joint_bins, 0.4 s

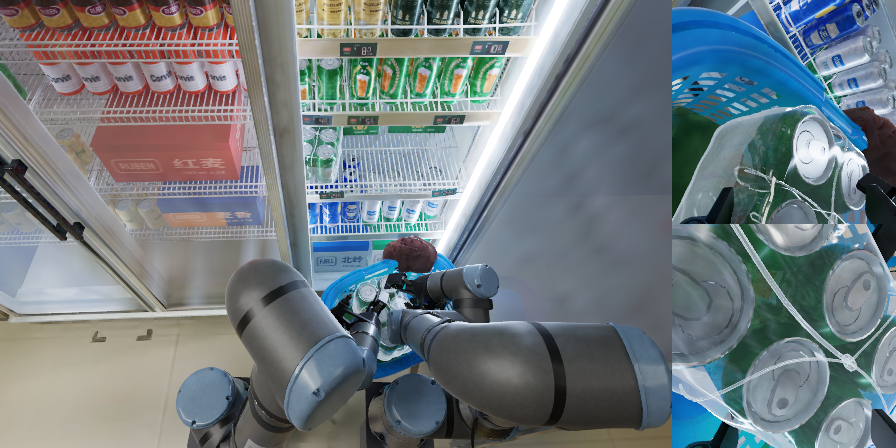R joints -90 -87 -157 -9 117 -155, 311 -219 -61, 24 46 -86, 29 81 51, 88. L joints -141 -113 -150 34 116 -98, 267 -144 -46, 71 -18 -68, 54 -47 69, 88. Camera -135 -36 984, 54 0 -84, 3 -100 2

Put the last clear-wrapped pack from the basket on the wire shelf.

128 172 143 69 128 128 255 127 172 132 82 129 130 255
